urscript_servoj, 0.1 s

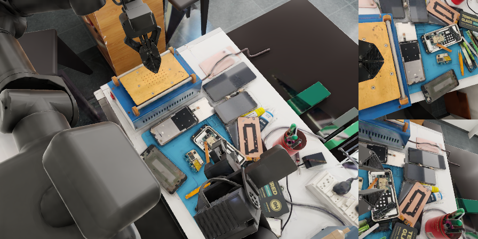R joints 93 -115 -108 -155 -157 -2 -70, 331 -34 173, 47 44 -76, 14 -89 -43, 30. L joints 40 84 69 -137 32 37 -91, 298 269 186, 0 -42 -91, -98 17 -8, 0. Camera 136 -122 791, 21 33 -92, 85 -53 0
servoj([1.6282, -2.0146, -1.8933, -2.6993, -2.7478, -0.0301, -1.2141]) # right
rq_move(180) # right
servoj([0.6962, 1.4654, 1.2117, -2.3917, 0.5586, 0.6419, -1.5881]) # left
rq_move(255) # left

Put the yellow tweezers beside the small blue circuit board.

servoj([1.6326, -2.0572, -1.8672, -2.7014, -2.7515, -0.0629, -1.2693]) # right
rq_move(181) # right
servoj([0.6941, 1.5001, 1.2107, -2.4117, 0.5786, 0.6442, -1.5841]) # left
